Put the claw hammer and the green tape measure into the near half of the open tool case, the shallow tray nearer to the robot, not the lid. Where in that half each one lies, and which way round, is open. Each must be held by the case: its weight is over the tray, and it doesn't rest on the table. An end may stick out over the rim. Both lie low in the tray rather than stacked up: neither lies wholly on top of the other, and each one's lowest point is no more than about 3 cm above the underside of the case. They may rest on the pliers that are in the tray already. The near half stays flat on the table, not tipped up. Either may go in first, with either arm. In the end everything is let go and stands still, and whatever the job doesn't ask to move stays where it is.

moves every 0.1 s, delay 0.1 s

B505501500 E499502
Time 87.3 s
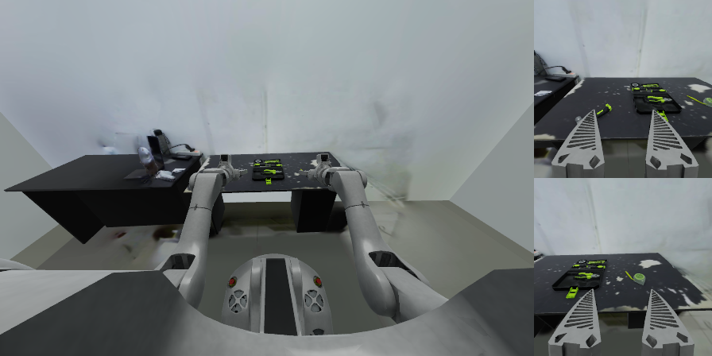C533 R563614440498546589600502501118e553591284 L454611442503543590600499497119e440591285 E500533

B510502500
B514503500
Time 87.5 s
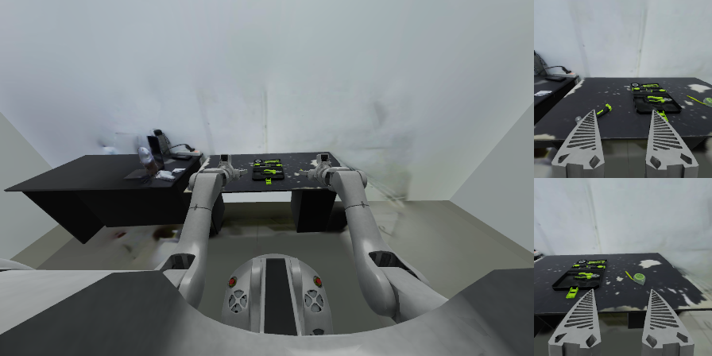C533 R563614440498546589600502501118e553591284 L454611442503543590600499497119e440591285 E500533

B518504500
B520505500
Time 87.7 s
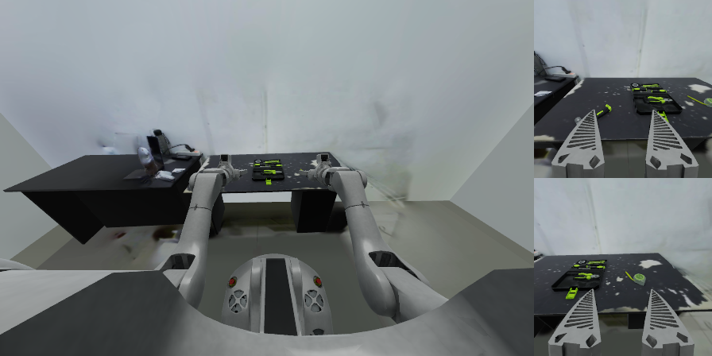C533 R559614446498546589600502501118e550591290 L450611447502543590600499497119e438591290 E500533

B521505500
B522505500
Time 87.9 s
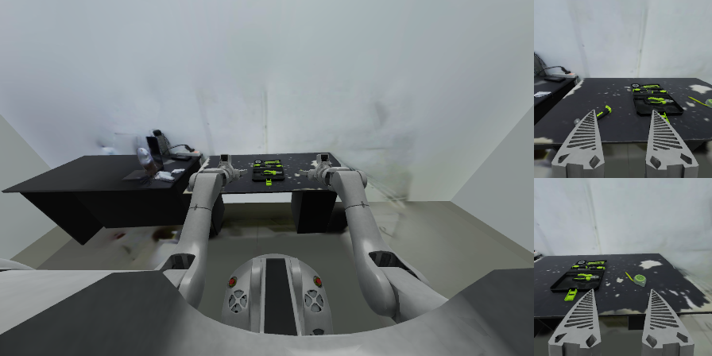C533 R562620437499546589600502500118e552597281 L453617439503543590600499496119e439597282 E500533

B522505500
B522506500
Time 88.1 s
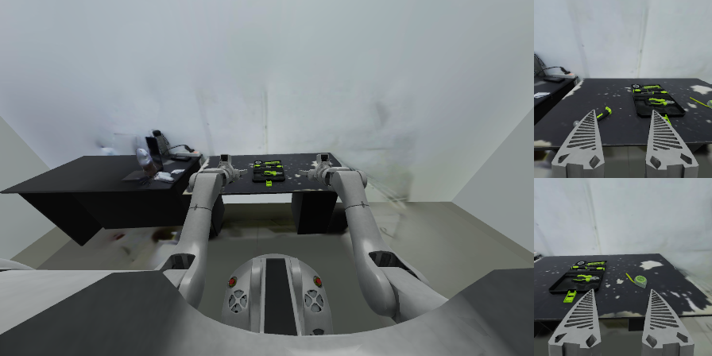C533 R560614440497546589600502502118e552590283 L451611440502543590600500498119e439591283 E500533

B522506500
B522506500
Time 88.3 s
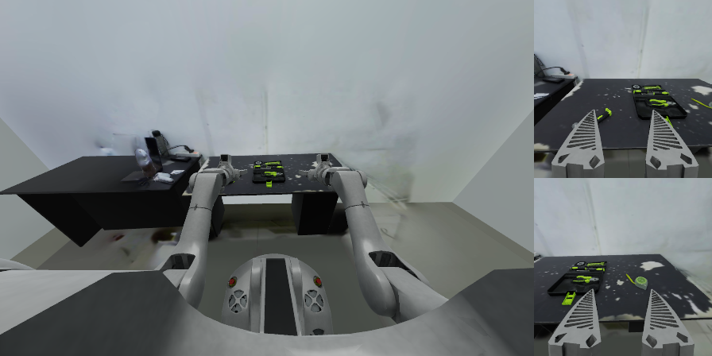C533 R559612442497546589600502502118e552588285 L450609442502543590600500498119e439589284 E500533

B521506500
B521506500
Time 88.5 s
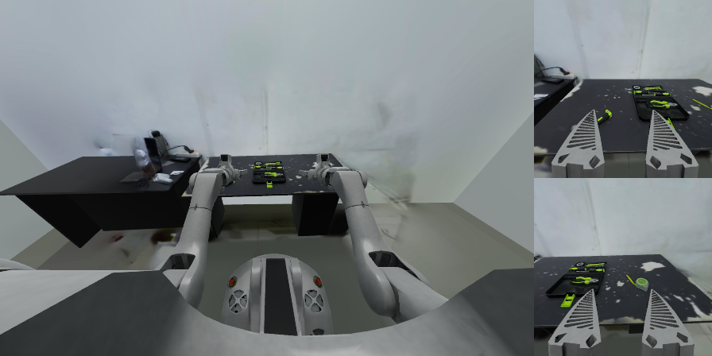C533 R561614441498546589600502501118e551591284 L452611442503543590600500497119e438591285 E500533

B521506500
B521506500
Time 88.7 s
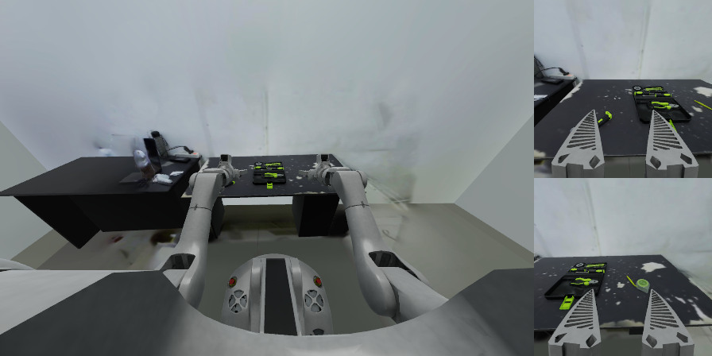C533 R563613441497546589600502503118e556589285 L454610441501543590600500499119e443590283 E500533

B522506500
B522506500
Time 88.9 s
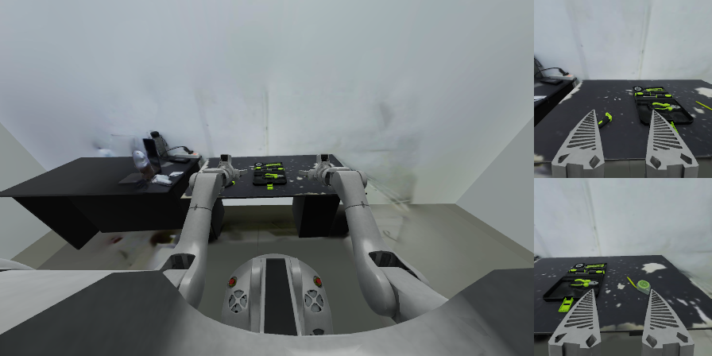C533 R562614440498546589600502501118e553590283 L453611441502543590600500497119e440591283 E500533

B522505500
B522505500
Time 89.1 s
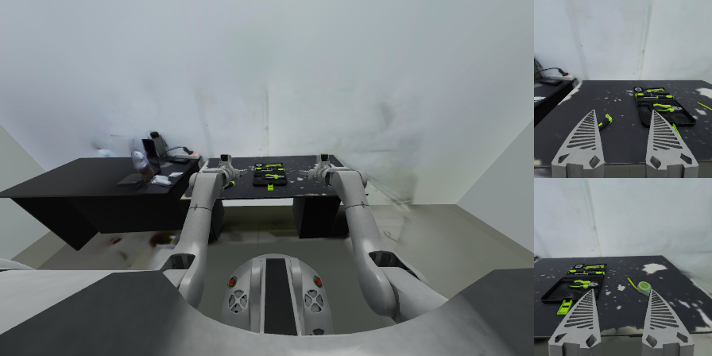C534 R561618438498546589600502501118e552594282 L452615439503543590600500497119e439595282 E500533

B521505500
B521506500
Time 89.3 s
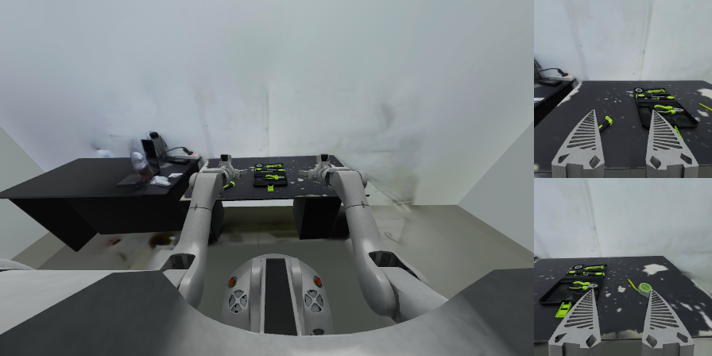C533 R560612442497546589600502502118e552588285 L451609442502543590600500498119e439589285 E500533

B521506500
B521506500
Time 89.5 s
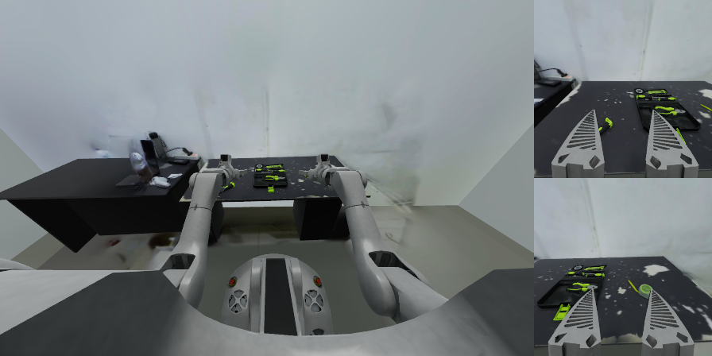C534 R561614440498546589600502501118e552591283 L452611441502543590600500498119e439591283 E500533

B521506500
B522506500
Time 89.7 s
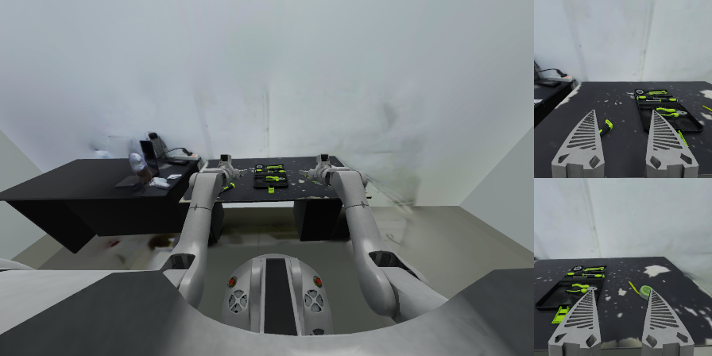C534 R561614440498546589600502501118e552591283 L452611441502543590600500498119e439591283 E500533

B522506500
B522506500
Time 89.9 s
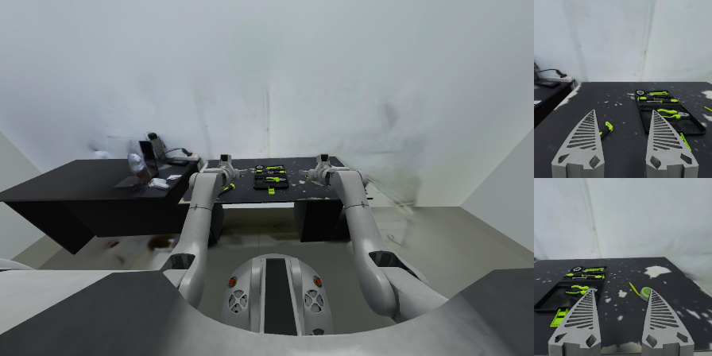C534 R563618438498546589600502501118e552595282 L454615440503543590600500497119e440595283 E500533

B522506500
B521506500
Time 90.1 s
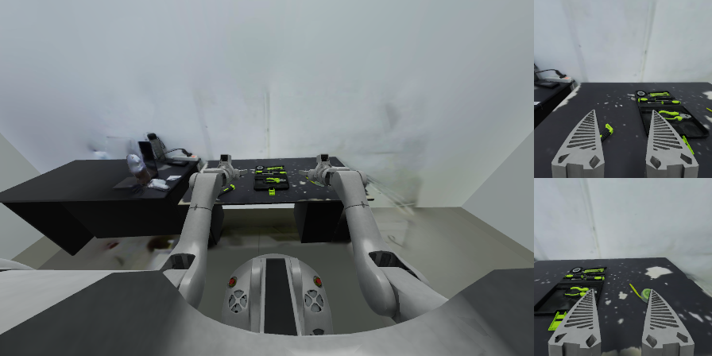C533 R564612442498546589600502501118e555588286 L455609443502543590600500498119e442589285 E500533

B521505500
B521505500
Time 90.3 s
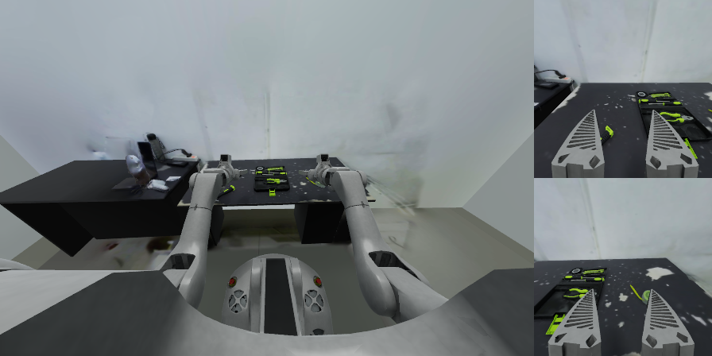C534 R561616440498546589600502502118e553592284 L452613441502543590600500498119e440593283 E500533

B521505500
B522506500
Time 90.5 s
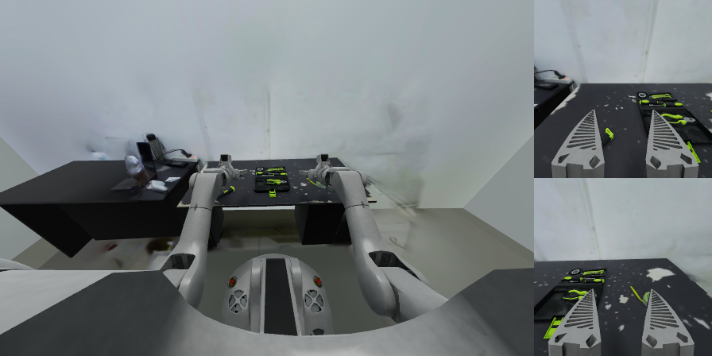C533 R557616440498546589600502501118e547592284 L448613442503543590600500497119e434593285 E500533

B522506500
B522506500
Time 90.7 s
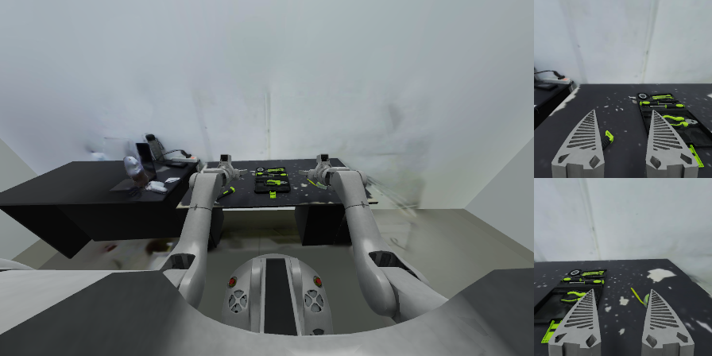C533 R562611441498546589600502501118e552588285 L453608443503543590600500497119e440588285 E500533

B522506500
B521506500
